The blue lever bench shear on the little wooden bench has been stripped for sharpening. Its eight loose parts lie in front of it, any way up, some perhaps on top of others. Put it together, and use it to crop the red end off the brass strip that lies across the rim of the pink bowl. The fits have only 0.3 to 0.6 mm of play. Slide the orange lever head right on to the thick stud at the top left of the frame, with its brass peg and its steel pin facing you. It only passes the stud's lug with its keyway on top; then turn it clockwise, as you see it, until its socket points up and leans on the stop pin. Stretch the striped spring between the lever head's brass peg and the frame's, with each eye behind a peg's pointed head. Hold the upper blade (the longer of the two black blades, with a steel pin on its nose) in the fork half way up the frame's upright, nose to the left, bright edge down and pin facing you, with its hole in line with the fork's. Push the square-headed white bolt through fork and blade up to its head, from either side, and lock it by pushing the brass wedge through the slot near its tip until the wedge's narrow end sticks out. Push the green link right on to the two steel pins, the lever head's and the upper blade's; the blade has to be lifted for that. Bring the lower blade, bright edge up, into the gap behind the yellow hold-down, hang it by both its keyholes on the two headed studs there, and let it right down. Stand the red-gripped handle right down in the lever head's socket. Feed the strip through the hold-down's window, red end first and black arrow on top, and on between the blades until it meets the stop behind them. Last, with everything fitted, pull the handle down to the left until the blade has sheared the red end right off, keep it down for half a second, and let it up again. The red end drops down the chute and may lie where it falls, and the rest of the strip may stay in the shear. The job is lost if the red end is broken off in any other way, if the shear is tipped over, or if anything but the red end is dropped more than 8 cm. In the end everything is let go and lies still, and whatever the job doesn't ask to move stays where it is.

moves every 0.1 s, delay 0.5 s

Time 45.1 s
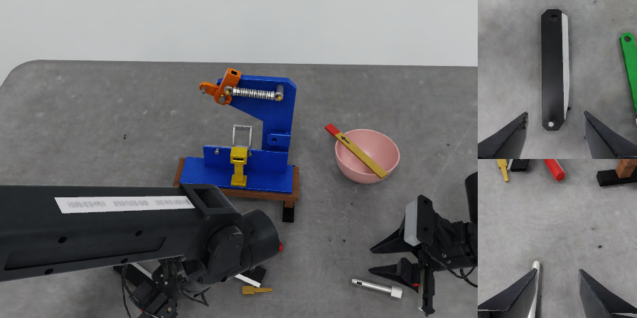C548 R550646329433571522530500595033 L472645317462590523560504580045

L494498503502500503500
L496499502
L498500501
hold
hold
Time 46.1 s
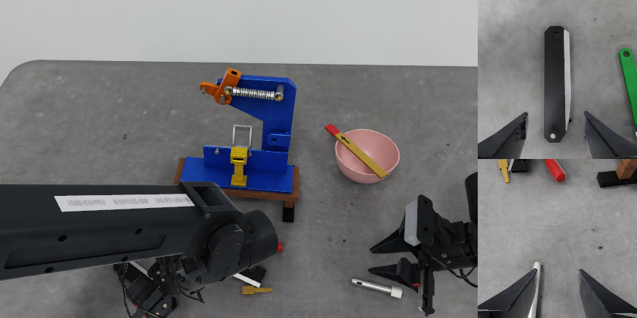C548 R550645328433571521530500595033 L469644319458587526559504580045

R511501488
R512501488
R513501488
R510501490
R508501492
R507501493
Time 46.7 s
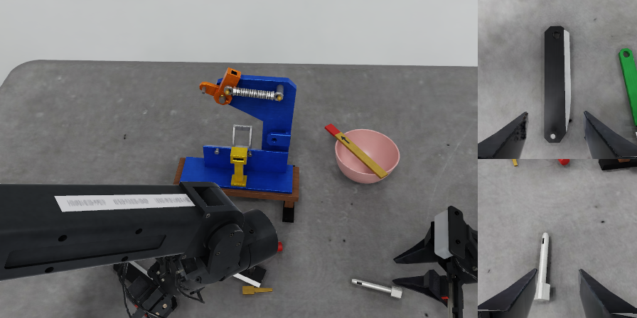C548 R558645324433571522531499595033 L469644319458587526559504580045

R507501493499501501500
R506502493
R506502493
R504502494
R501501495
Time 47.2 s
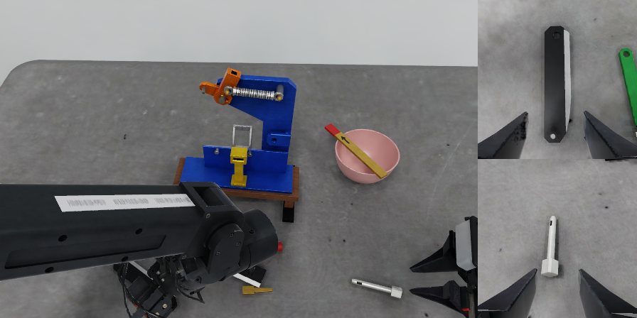C548 R563645320433570522530498595033 L469644319458587526559504580045

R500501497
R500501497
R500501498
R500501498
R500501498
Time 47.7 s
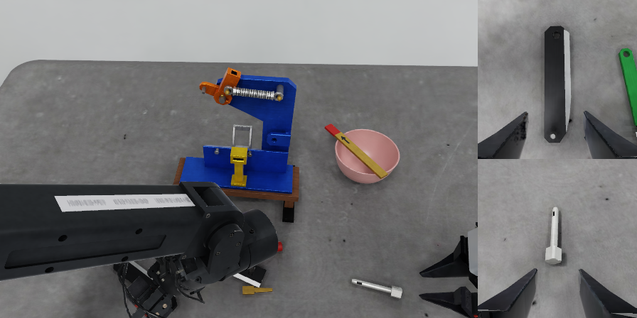C548 R566645318432570523531499595033 L469644319458587526559504580045

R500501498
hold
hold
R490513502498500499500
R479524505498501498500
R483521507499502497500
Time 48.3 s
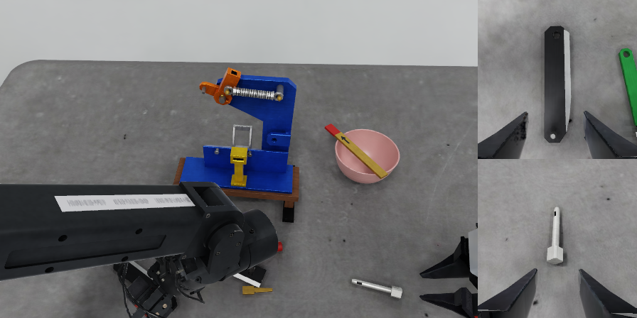C548 R566645318432570523531499595033 L469644319458587526559504580045

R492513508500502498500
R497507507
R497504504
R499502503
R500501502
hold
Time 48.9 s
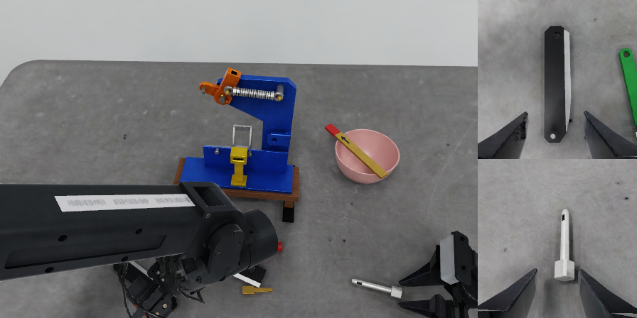C548 R560652318433571521531502595033 L469644319458587526559504580045

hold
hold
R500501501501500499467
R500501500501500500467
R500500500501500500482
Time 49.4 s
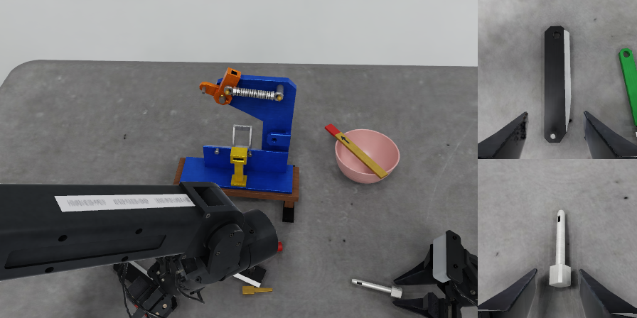C548 R559653319433571521532502595033 L469644319458587526559504580045

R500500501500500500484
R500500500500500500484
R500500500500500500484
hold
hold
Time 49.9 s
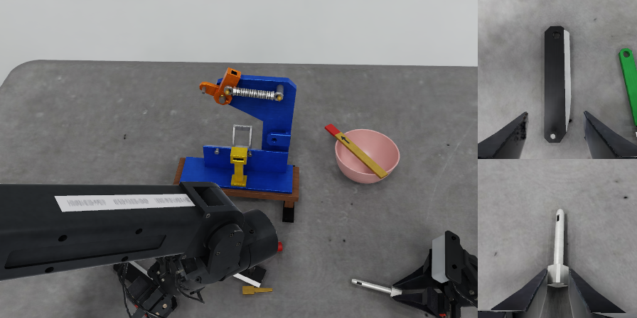C548 R559653319434572521532501595016 L469644319458587526559504580045

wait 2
L493516505503500499500
L487531511506500497500
L491526512505500496500
L500514512504501496500
L502506507502501498500
L501504504
L501503503
L501503503
L502503502
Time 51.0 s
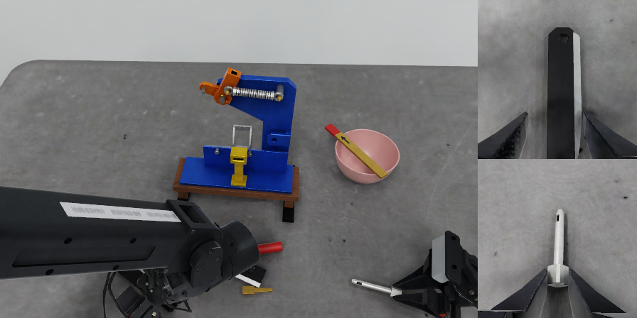C548 R559653319434572521532501595016 L465654321459587529558500581045

L502503502
L502503502
L502503502
L502503501
L502503501
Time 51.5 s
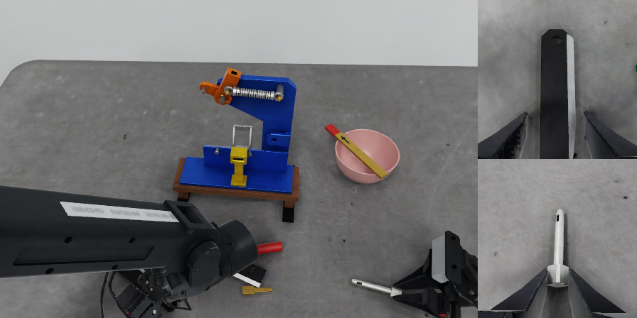C548 R559653319434572521532501595016 L464654322459586530559500581045

L502501501
L502499501
L502499501500500498460
L502499501500500498460
L503500500500500498470
L502500500500500499473
L503500500500500498473
L503500500500500498473
L502500500
L502500500
L502500500
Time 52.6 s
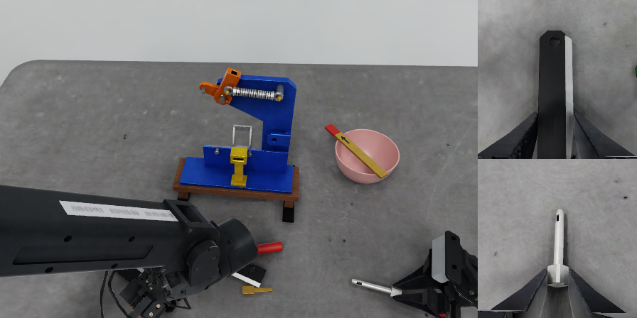C548 R559653319434572521532501595016 L464654322459586530559499581029

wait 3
R500479501 L501480499
R500459501 L502460499
R486447511506506511490 L503457512506515517490
R473447518510511522490 L504466522511529534490
R466444526514513529490 L505473529514537543490
R467442530516514530490 L506470533515539543490
R468441532516514529490 L510467536517539543490
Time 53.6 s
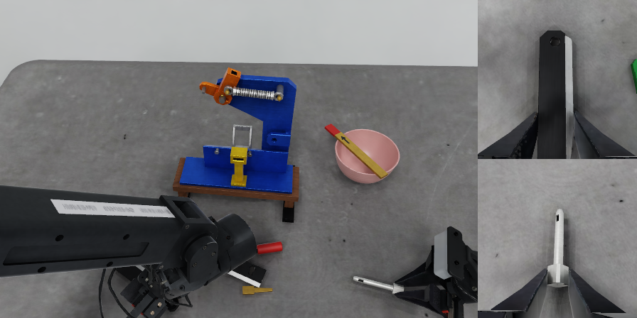C548 R559649320434572522532500595016 L466650322463588529558498581029

R470438533516514529490 L514466536518540543490
R471435534516514530490 L516467535518540543490
R473433534517516529490 L519466534517537539490
R486453522512512519490 L515467525515522525490
R499474510507507510490 L515465523515523526490
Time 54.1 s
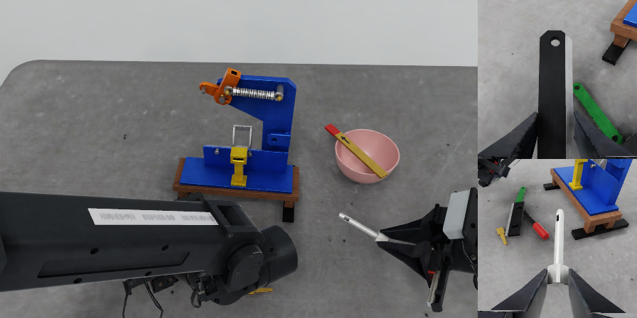C548 R545623330421538548551497586016 L472636334451557566587526542029

R503492503502502503490 L515465525516529533490
R502496501 L519462530518535536490
R501496501 L522462529518537537490
R501496501 L523466526517538538490
R501496501 L524470524516538538490
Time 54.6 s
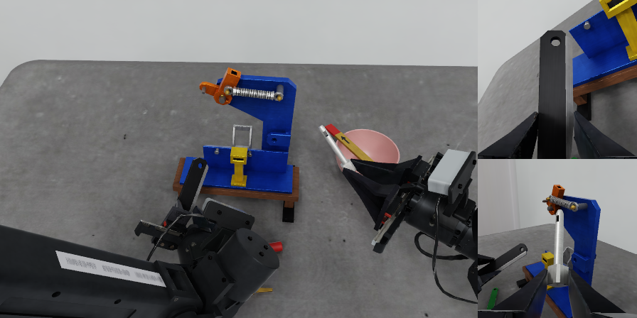C548 R535603341423502564564501577016 L479630345475525594577563504029

R501497500 L524470524516538537490
R501498500 L524473523516539537490
L518485525510525523490
L513498528504511509490
L508503518501502502490
